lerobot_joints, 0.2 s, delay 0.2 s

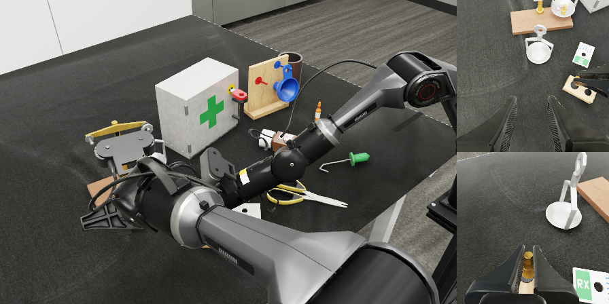R joints 62 128 -82 29 -11 -32, 324 178 73, 48 69 -53, 83 -56 2, 10. L joints 8 61 -39 -23 36 35, 287 294 200, 61 -18 -77, -29 -96 0, 31. Camera -143 470 685, 59 -50 -64, -65 -76 -1
{"right_j1.pos": 62.1, "right_j2.pos": 127.8, "right_j3.pos": -82.4, "right_j4.pos": 29.5, "right_j5.pos": -10.8, "right_j6.pos": -31.6, "right_grip.pos": 9, "left_j1.pos": 8.2, "left_j2.pos": 60.8, "left_j3.pos": -39.5, "left_j4.pos": -22.6, "left_j5.pos": 36.1, "left_j6.pos": 34.6, "left_grip.pos": 29}

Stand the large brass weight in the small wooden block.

{"right_j1.pos": 62.3, "right_j2.pos": 128.4, "right_j3.pos": -82.4, "right_j4.pos": 28.2, "right_j5.pos": -11.6, "right_j6.pos": -30.0, "right_grip.pos": 2, "left_j1.pos": 8.2, "left_j2.pos": 60.8, "left_j3.pos": -39.5, "left_j4.pos": -22.6, "left_j5.pos": 36.2, "left_j6.pos": 34.6, "left_grip.pos": 30}
